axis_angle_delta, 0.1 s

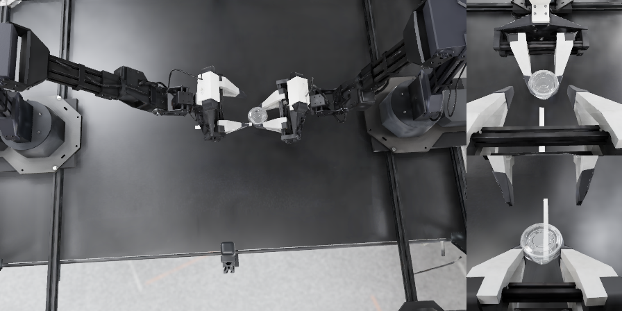R 1 -91 53, 0 92 -40, 100 0 0, 32. L 5 -46 102, 0 -89 -45, -100 0 -1, 66. Camera -313 -14 971, 24 -1 -97, -6 -100 -1

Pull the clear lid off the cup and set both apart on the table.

right position: 0.0 0.1 0.1; rotation: 0.97 -0.01 -0.22 0.2; gripper: 3.1
left position: -0.1 -0.7 -0.6; rotation: 0.99 -0.06 -0.12 0.3; gripper: 6.1
